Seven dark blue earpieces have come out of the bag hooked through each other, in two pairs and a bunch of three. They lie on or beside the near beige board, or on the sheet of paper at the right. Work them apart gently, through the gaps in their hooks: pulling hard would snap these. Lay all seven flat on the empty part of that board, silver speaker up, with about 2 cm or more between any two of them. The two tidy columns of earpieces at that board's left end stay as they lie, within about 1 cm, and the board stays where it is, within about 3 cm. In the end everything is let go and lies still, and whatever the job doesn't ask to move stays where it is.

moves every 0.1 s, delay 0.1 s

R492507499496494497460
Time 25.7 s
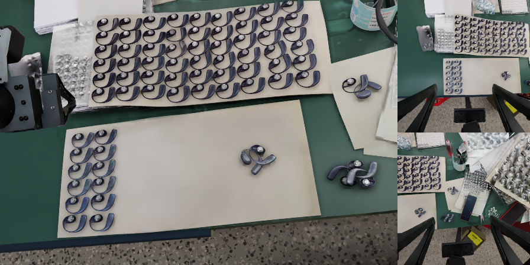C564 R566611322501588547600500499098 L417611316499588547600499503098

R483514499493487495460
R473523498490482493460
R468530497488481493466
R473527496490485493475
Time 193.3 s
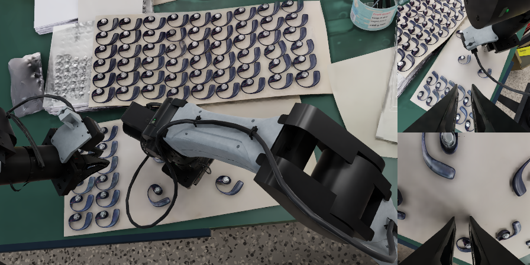C564 R462684310498600506560496580026 L423655310547582533556501417025

R503481506497498498500
R522471506498492497500
R536465507498487496500
R547467511499485497500
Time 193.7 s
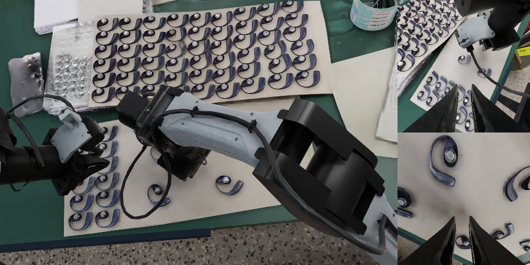C564 R464681313499600503556498583026 L423655310547582533556501417025

R552469514500485499500
R551478513500484499500
R535486507500486499500
R532490507501486500500
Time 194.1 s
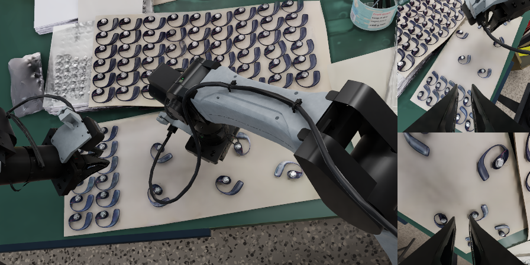C564 R478675317500600502549498587026 L423655310547582533556501417025

R535491509501486500500
R542490511501485501500
R531487513502488502500
R531488513502487502500
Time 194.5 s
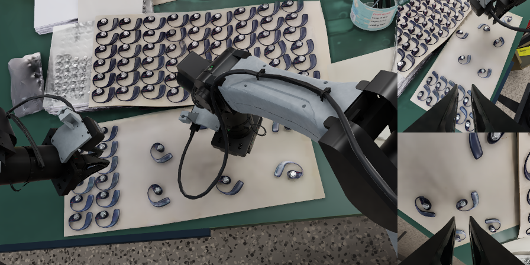C564 R491675321502600501539499592026 L423655310547582533556501417025

R533489512502486502500
R540491510501484501500
R532490509502488501500
R532490511502487501500
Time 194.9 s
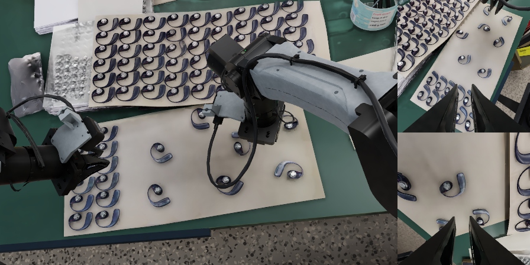C564 R500675324501600501531499595026 L423655310547582533556501417025

R533491510502486501500
R540491510501484501500
R533491508501488501500
R529491508501487501500
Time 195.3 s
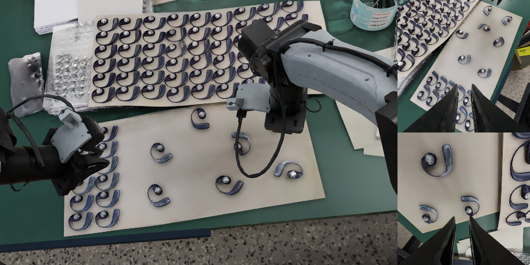C564 R511675328500600501522499598026 L423655310547582533556501417025

R524493505501486501500
R524495503501486501500
R524495503501488501500
R519493502501490501500
